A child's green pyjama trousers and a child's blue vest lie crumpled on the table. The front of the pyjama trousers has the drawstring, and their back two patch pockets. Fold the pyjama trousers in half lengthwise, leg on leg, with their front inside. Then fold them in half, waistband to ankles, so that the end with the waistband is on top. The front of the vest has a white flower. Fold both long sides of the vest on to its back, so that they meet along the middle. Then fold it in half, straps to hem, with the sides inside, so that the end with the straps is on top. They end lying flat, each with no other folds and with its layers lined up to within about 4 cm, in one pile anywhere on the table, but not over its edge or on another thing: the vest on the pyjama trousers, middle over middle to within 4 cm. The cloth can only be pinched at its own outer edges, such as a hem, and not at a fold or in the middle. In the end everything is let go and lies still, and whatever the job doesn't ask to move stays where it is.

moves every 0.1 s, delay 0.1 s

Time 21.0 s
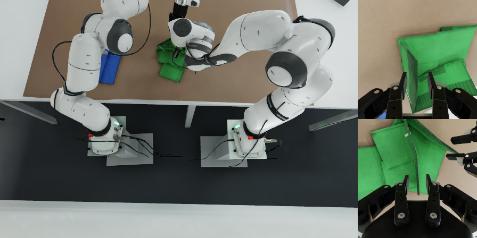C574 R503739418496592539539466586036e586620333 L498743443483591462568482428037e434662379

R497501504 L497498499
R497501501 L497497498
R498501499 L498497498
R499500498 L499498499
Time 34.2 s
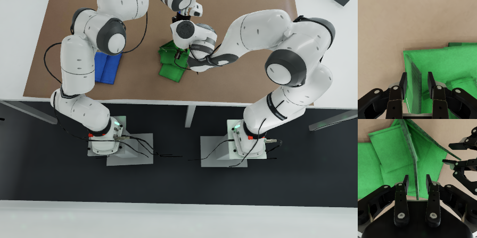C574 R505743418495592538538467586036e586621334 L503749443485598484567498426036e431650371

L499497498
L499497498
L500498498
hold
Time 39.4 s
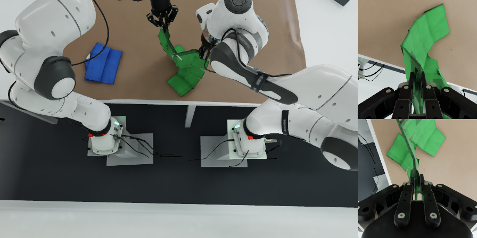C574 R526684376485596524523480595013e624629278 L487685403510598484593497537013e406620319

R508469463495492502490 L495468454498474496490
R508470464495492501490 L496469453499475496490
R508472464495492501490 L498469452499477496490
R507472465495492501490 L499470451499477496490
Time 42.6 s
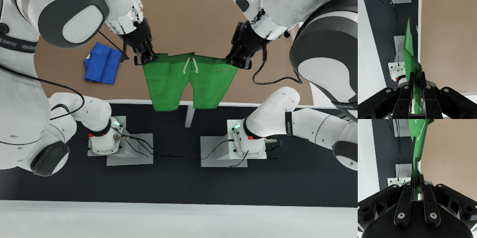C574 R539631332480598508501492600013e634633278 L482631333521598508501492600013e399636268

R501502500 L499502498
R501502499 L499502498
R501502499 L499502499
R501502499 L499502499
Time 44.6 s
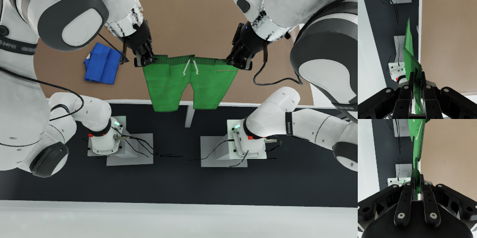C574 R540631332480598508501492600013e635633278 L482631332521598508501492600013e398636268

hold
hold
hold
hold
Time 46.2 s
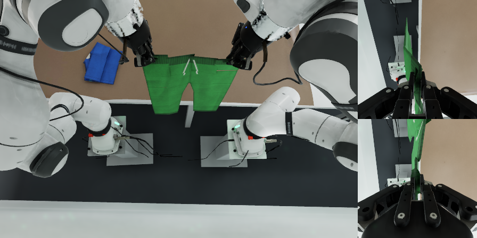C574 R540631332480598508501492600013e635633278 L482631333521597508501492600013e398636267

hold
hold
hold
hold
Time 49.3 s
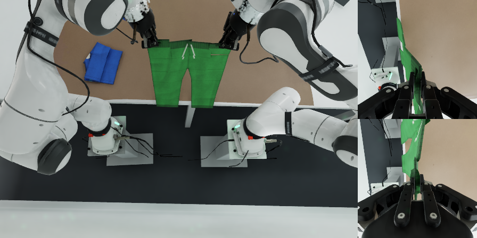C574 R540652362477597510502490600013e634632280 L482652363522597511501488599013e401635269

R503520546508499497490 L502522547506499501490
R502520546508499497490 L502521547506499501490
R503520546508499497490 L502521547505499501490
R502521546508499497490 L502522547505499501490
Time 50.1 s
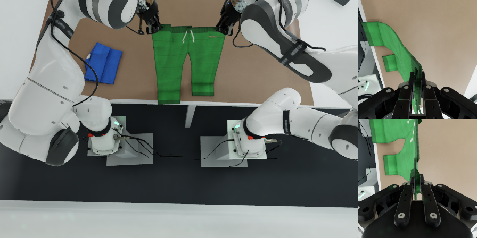C574 R540664390477595523503477597013e630628284 L482664390522595524502475597013e407632275

R501533537512499496490 L500533539510499501490
R501536534513499497490 L500536536511499501490
R501537532513498497490 L498538535511498500490
R501538530511498497490 L498539534509498500490
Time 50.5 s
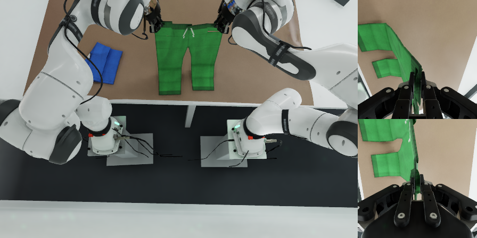C574 R540674401478592533504467594013e627627285 L483673401522591534502465593013e409631276

R501538530509498497490 L498539534506498500490
R500537530505498497490 L499539534502499500490
R499537532502498497490 L500539535498499499490
R498537533497498496490 L502539536493499499490
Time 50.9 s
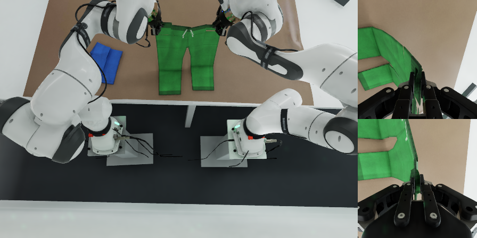C574 R542685410478589539504461592013e625625287 L482685410520589541503457590013e411630278

R497538534494498496490 L503540537490499498490
R495538534490498497490 L505539537486499498490
R492536535486498498490 L507537538483499498490
R488535534483497499490 L509535540480499498490
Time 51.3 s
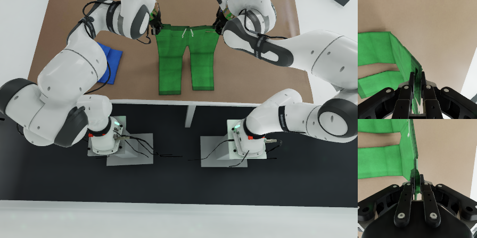C574 R544696418479592535504465594013e620621295 L481696417520591536502463593013e414626288

R485535533480497499490 L509535540478499498490
R484536531478496498490 L509535539476499498490
R483535531478496498490 L509534539475498497490
R483535533479496498490 L510533539475497497490
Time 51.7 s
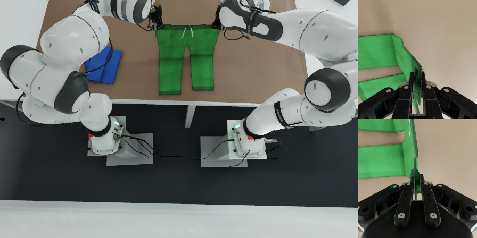C574 R545708429478596515504485599013e610617314 L480709428518597517504482598013e414622313

R483534533479497498490 L511532540476497497490
R483534534480496498490 L511531541477496496490
R483533534480496498490 L511530541477496496490
R483532536481496498490 L509528542478496497490
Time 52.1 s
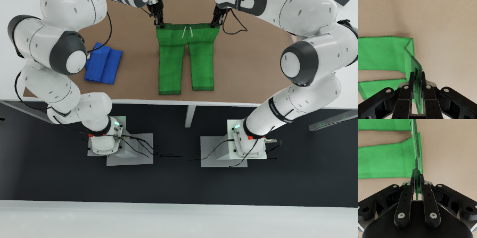C574 R545719438478597496504505600013e598619333 L481719437518598497504503600013e409624340

R485532538482496498490 L508527544479496497490
R486531539483496499490 L508527545480496498490
R487531540484496499490 L509527545481496498490
R487531540486496499490 L509528545483496499490
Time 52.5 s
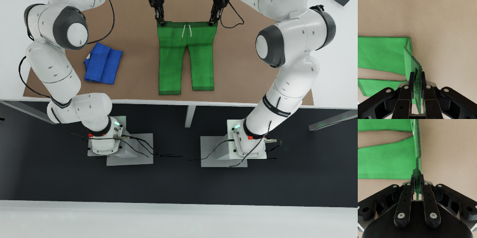C574 R545728449478595479504522597013e587627351 L481728448519596479504520598013e405635364

R486531539487496499490 L508528545485496499490
R485531538489496499490 L507528545488496500490
R484531537491496500490 L505528545490495500490
R483531537493496500490 L505528545492495500490
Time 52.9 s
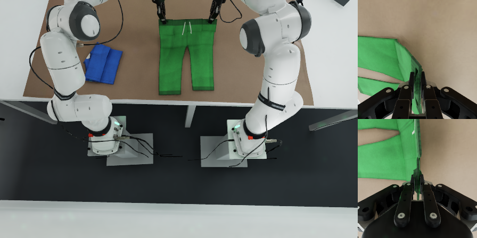C574 R546737461478593469504532594013e580640368 L482738459519593468505532595013e408652381

R483531536494496500490 L504528545494495500490
R483521525496496500490 L503519534496496500490
R483511513497496500490 L502510523497496499490
R482503503497497500524 L500501513498497499524
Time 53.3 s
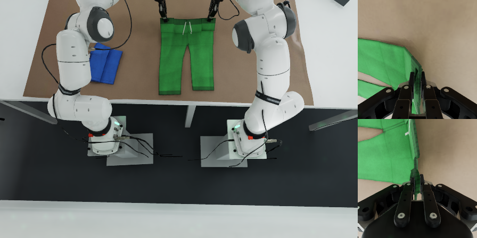C574 R546746471479591466504536593013e579654379 L483746469519591464503536593013e414667390

R482496497498497501524 L497495508498497500524
R482494494498497501524 L495493506498498500524
R483495493497498501515 L496494505498498501516
R486498493 L497498505
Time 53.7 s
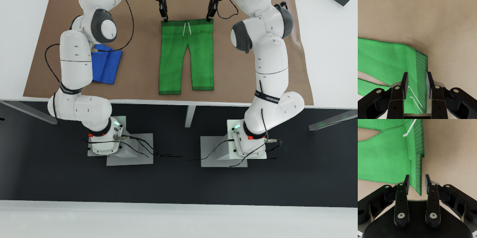C574 R545746473479591465502536593035e579657381 L483746471520591463503537593035e415671391

R491501496 L500501504e501506502
R496503499 L501503502
R499503500 L502502500e499500500
R500502501
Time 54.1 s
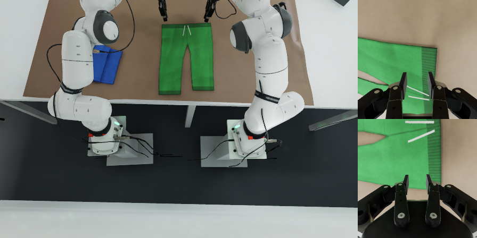C574 R542746471479590463500538592036e578658382 L483746472520591462501538592037e416674392

L500498499
L499497499
L499497499
R503493504 L498492503
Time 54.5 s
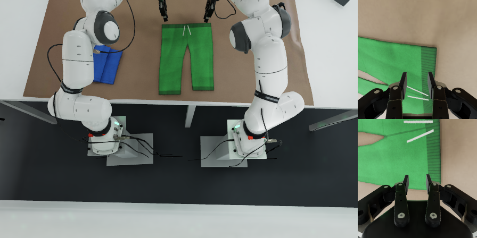C574 R541746471479590463501538592036e578659382 L483746473520590462501538592037e417675392

R504487508 L496486507
R506481513504500500500 L495480512504500499500e502498499
R506478517507500500500 L495479518508500499500e498490497
R506466506513502498500 L495471508513502500500
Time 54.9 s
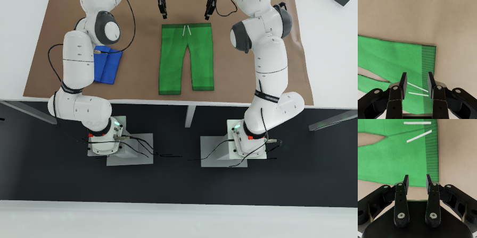C574 R542742474478591464502537593036e579658382 L482742474520591463501537593037e417674392

R505472500512502498500 L494474502512504501500
R507461487516504497500 L490461488516507502500
R511465468514507494500 L482466471514512503500
R514471453512511493500 L476473457512515504500
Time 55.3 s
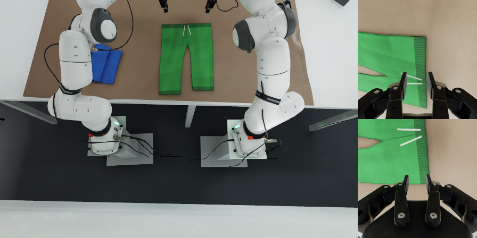C574 R542734479477594477505525597036e580651377 L484733478522594475502525597037e415666388

R516480440508513493500 L469485445509518506500
R519488434506514493500 L467495441507518506500
R521494434505515493500 L468501440507518506500
R521496435505515493500 L469503441507518506500
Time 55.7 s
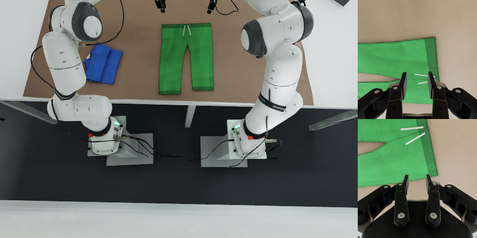C574 R544726468481597487521517596036e582635362 L480725467516597481516517597037e409648378

R521497436504515493500 L470503441507518505500
R520496437504515493500 L470502441506518504500
R519495438505515494500 L469501441506518504500
R518495439505515494500 L469500442506517503500
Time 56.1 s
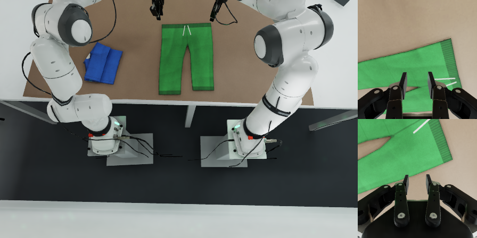C574 R548725454487599492539513591036e587625348 L476724454508598484533512593037e406636365

R518495439505515494500 L469500442507516503500
R517495438504515494500 L469501442507516503500
R515495439504514495500 L468502442507516503500
R514495440504514495500 L466502443508516503500
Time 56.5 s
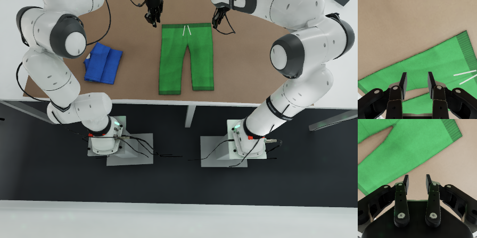C574 R553722440493600495557508582036e595620336 L472721440504599488549509586037e406627350

R511498454504509497500 L470504458507510502500
R511498457504508497500 L470505462507509502500
R511500461504507496500 L471505466506508502500
R511500463503507496500 L473506468506509501500
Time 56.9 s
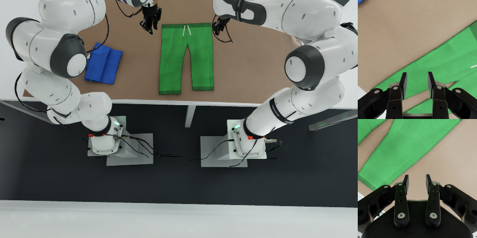C574 R555720429497600497568504573036e602618327 L468720429502600492561505579037e410622333

R510501469503504497500 L475506476505506501500
R510502477502501498500 L476506478505505501500
R510502483 L478505480504504500500
R510503486 L480506480504504500500
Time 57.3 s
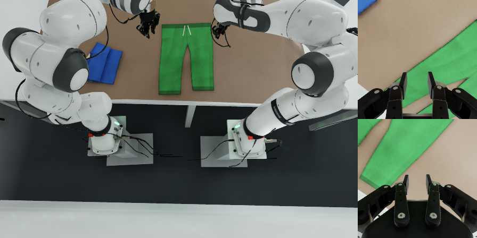C574 R555720424499600498573502569036e605617322 L466719423500600495566504575037e412621324

R509503487502498498500 L482506482504503499500
R509503487502498498500 L483506482504503499500e501500466
R507503488 L483505483504503499500
R505502490 L483505483504503499500
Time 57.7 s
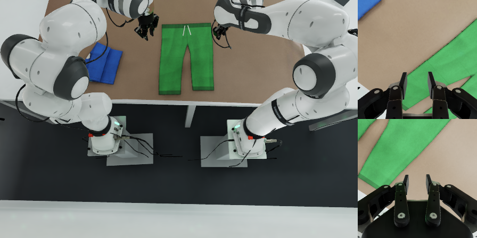C574 R556720423500600498572501569036e606617321 L464719420499600496569503572037e413621318

R503502494 L484505484503503499500
R501502499 L485506487503502499500
R499502502 L486506489
R498502504 L487507491
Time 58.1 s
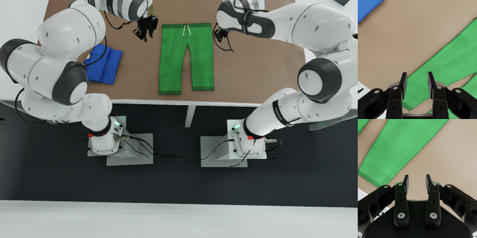C574 R558720420501600499572500570036e608617318 L463719417499600497572503570037e413621314

R498501504 L487507492
R499501503 L487507493
R499501503 L488507493
R499501503 L488506492
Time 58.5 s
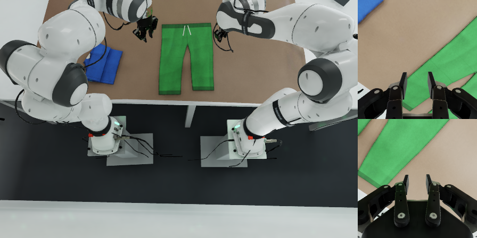C574 R558720420500600500572500570036e608617318 L462719417500600498572501569037e413621313

R499501503 L489506492
R499501503 L493505493
R499501503 L497503496
R499501503 L500502499
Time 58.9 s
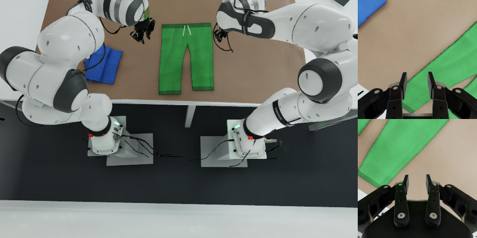C574 R558720420500600500572500570036e608617318 L459720415500600500572500570037e413621309

R499501503 L501501501
R499501503 L502501502
R499501502 L502501502
L502501502
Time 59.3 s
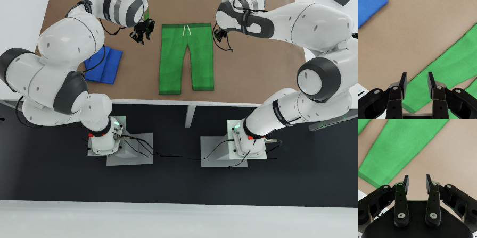C574 R557720420501600500572500570036e608617318 L459720414500600500572500570037e413621308

L502501502
L502501502
L502501502
L502501502
L502501502
L502501502
L502501502
L502500502
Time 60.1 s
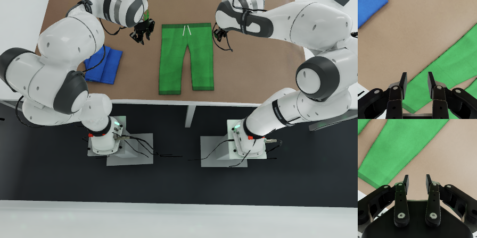C574 R557721421501600500572499570036e607617319 L459720414500600500572500570037e413621308

L502499502
hold
hold
hold
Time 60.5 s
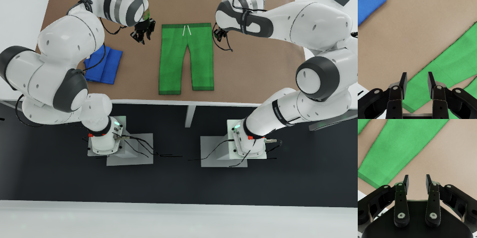C574 R557721421501600500572499570036e607617319 L460720415501600499572500570037e413621309

hold
L498500499
L498500499e488498505
L498500499e475496513
L498501499
L501504498
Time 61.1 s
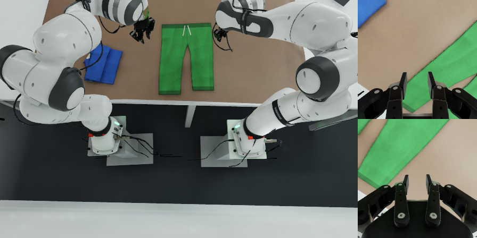C574 R557721421501600500572499570036e607617319 L459719415501600500572499569037e410621310

L501506499
L499503501
L498499502
L499497501
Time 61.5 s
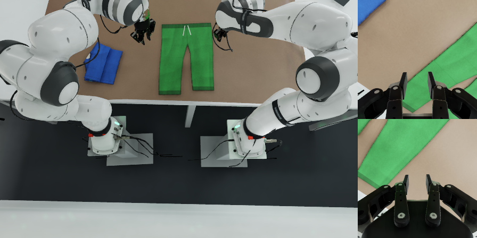C574 R557721421501600500572499570036e607617319 L460721415500600498572501569037e407620313

L499497500
L499498499
L498498499
L498499499
